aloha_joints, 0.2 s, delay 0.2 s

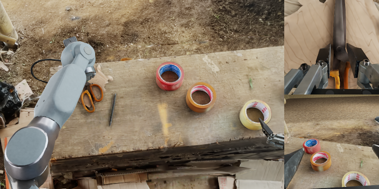R joints -101 62 71 135 41 -34 -23, 417 -322 275, 92 26 -28, 27 -96 -1, 101. L joints -17 -71 71 -38 -144 42 -49, 720 227 18, 25 8 -97, 28 -96 0, 24. Camera 112 93 1192, 41 -6 -91, -14 -99 0
[-0.293, -1.237, 1.237, -0.665, -2.516, 0.734, -0.852, 0.24, -1.754, 1.081, 1.233, 2.358, 0.719, -0.586, -0.405, 1.00]

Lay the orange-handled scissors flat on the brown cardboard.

[-0.292, -1.239, 1.237, -0.656, -2.516, 0.739, -0.848, 0.45, -1.754, 1.081, 1.233, 2.358, 0.719, -0.586, -0.405, 1.00]
